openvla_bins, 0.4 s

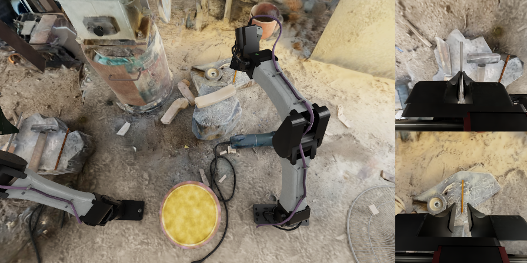R 180 -293 723, 14 -49 86, 97 24 -3, 29. L -690 -7 625, 1 -9 100, 100 2 -1, 6. Camera 704, -1 -35 -94

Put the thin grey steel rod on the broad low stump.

128 128 128 128 128 128 87 126 130 133 128 127 128 0
